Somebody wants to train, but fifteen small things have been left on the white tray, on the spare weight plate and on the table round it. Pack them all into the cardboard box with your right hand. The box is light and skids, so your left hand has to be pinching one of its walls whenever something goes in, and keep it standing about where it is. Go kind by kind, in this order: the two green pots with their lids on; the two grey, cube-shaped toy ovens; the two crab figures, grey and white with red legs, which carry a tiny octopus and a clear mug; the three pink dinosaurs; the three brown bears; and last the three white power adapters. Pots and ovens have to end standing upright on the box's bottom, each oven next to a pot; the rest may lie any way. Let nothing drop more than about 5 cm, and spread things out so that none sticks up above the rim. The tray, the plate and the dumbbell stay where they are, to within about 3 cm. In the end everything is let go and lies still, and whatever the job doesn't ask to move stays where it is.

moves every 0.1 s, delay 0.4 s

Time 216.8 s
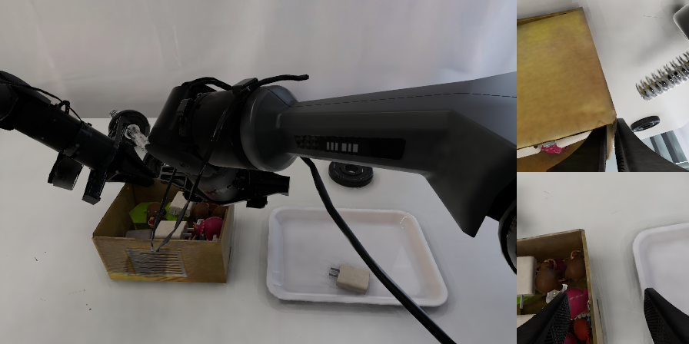C537 R495583344510582557598500482058 L454594366565574517505473596006

R535512484497505503506
R535514484497505502506
R534516483497505502500
R532518484497506502506
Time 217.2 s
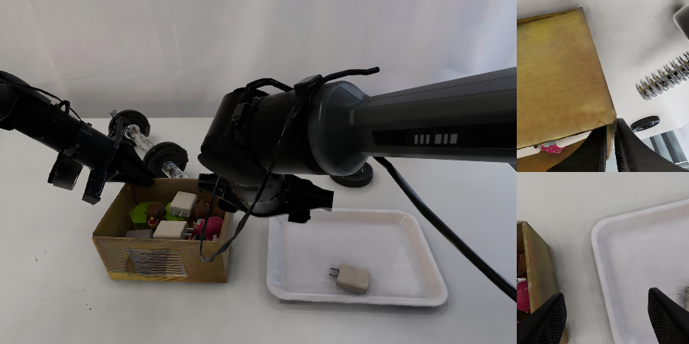C537 R507585339513583554597500476062 L454594366565574517505473596006

R528518486497505503506
R524517488497504503500
R519515490498503502500
R513512492499503502500
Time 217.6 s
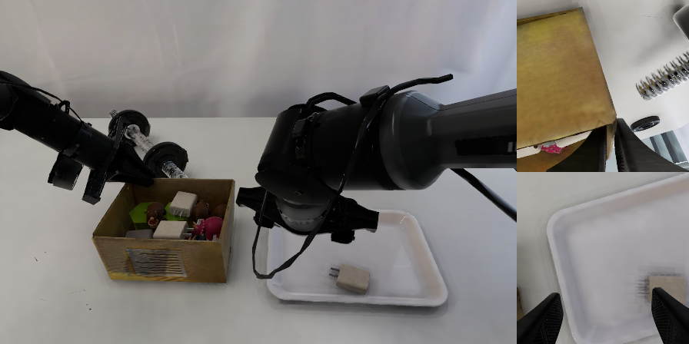C537 R519588334515585550595500470069 L454594366565574517505473596006

R510510493499502502500
R509509495
R509508496499501501500
R508508496
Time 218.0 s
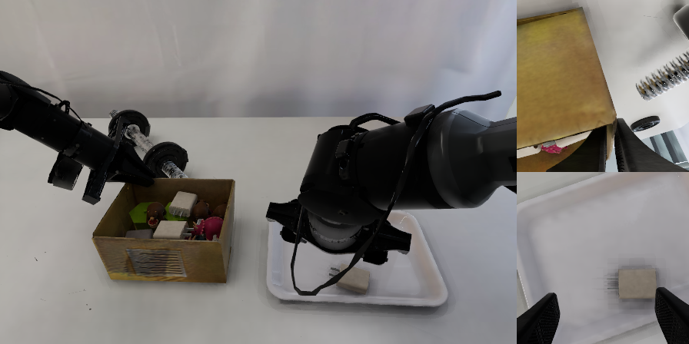C537 R527592330517587546594500465072 L454594366565574517505473596006

R507507496
R507507496500501501500
R507507496
R505506498
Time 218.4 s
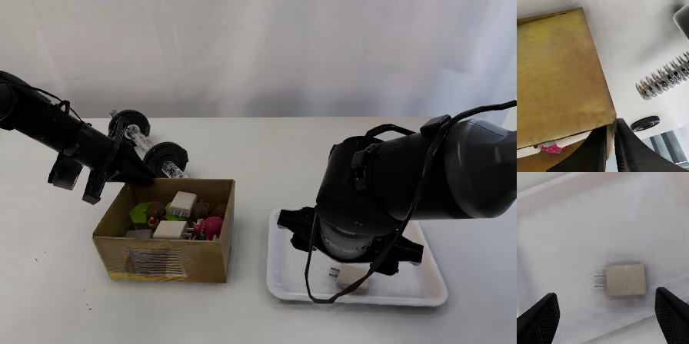C537 R530595329517588545593501463072 L454594366565574517505473596006

R503504499
R501503499
R501503499
R500503499
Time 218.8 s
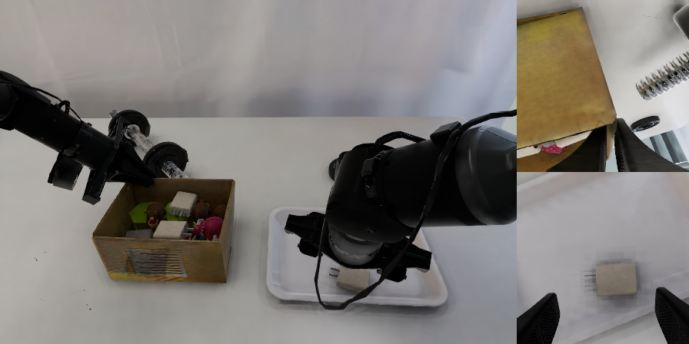C537 R533596327517588544593501462072 L454594366565574517505473596006

R500503499
hold
hold
hold
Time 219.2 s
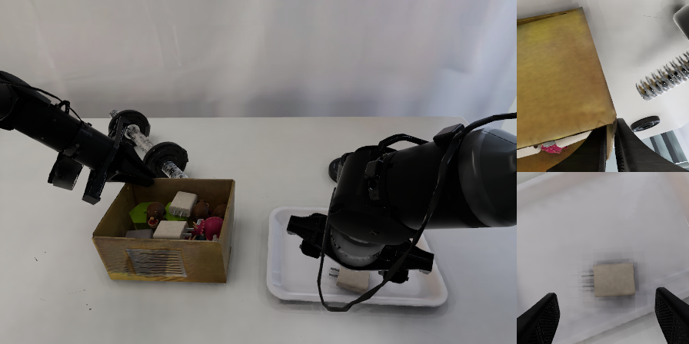C537 R533596327517588544592501462072 L454594366565574517505473596006

hold
hold
R501509503
R502518506
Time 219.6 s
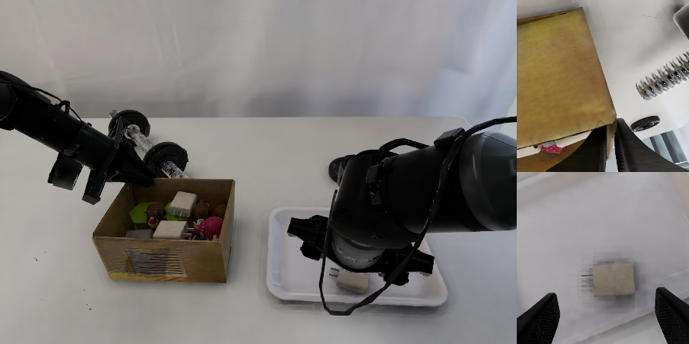C537 R533597327517588545593502462073 L454594366565574517505473596006

R503527508
R504531509
R504528508
R504523507
R503519505499499499500
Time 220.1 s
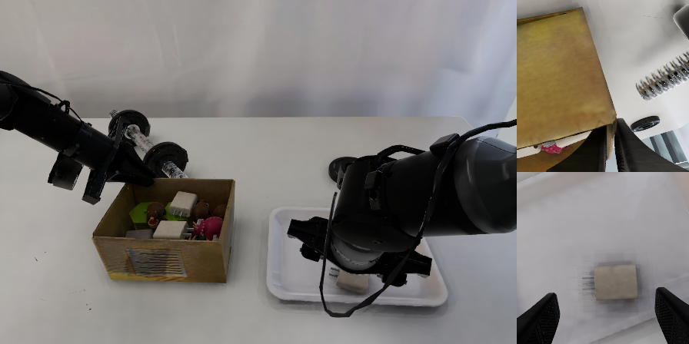C537 R533599328516588545593502463073 L454594366565574517505473596006

R503517504
R503514503
R503513502
R503509501
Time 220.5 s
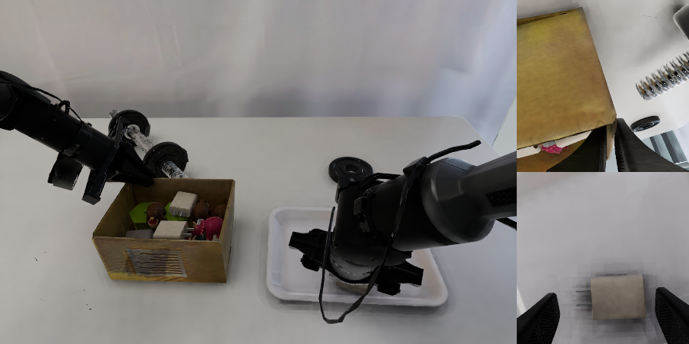C537 R534607331516588545593503463073 L454594366565574517505473596006

R503507500
R503505500499501499495
R503504499499501499495
R502504499499501499492
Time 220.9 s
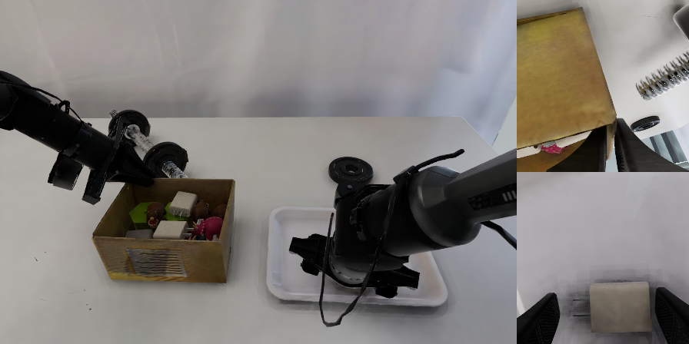C537 R534611332515588546593502464073 L454594366565574517505473596006

R502504499499500499492
R502503499499500500492
R501502500499500500492
R501501500499500500492
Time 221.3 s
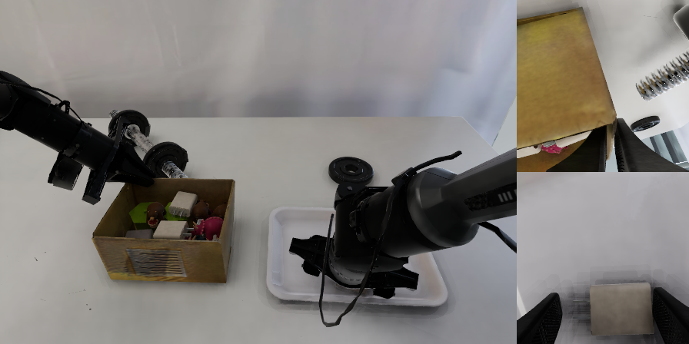C537 R534611332515588546593503464066 L454594366565574517505473596006

R500501500499500500492
R500500500500500500495
R499500500500501500495
R499496499500501500506
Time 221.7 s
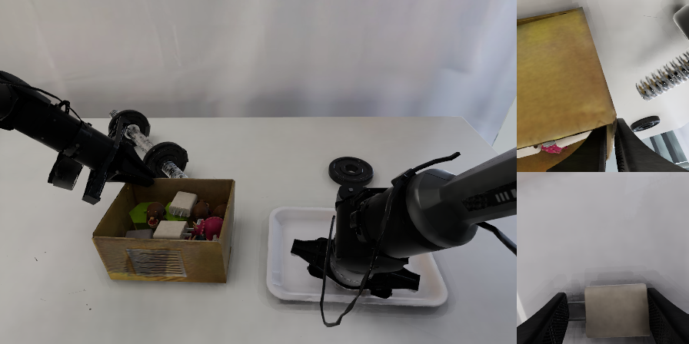C537 R535612332516588545593502463058 L454594366565574517505473596006

R499491500
R499492500
R500493500
R500493501
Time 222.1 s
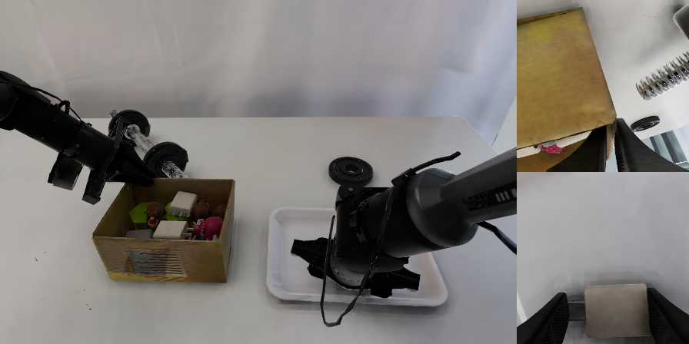C537 R535612332516588545593502463058 L454594366565574517505473596006

R500493502
R500493502
R501493502
R500494502
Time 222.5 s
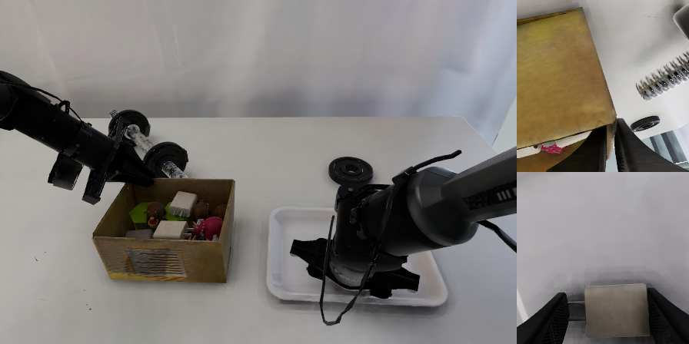C537 R535612332515589544593502463058 L454594366565574517505473596006

R499495502
R499497501
hold
hold
